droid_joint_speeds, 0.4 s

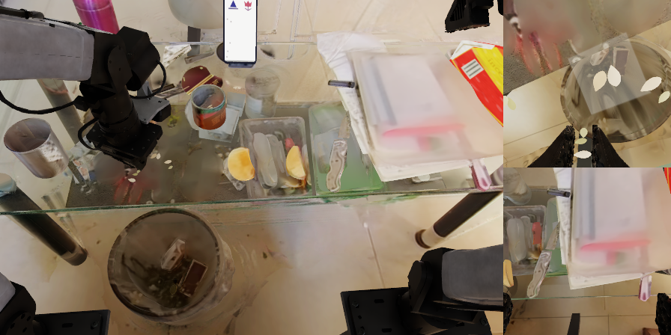R joints -14 77 99 -84 -5 -12, 275 -331 307, 48 -3 -88, -3 -100 1, 94. L joints -24 103 64 -50 0 1, 284 151 22, 2 -2 -100, -43 -90 1, 14. Camera -82 0 558, 54 -8 -84, -8 -100 5

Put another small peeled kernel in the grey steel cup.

[0.00, 0.00, 0.00, 0.00, 0.00, 0.00, 0.00, -0.01, -0.01, 0.00, 0.00, -0.01, 0.01, 0.85]
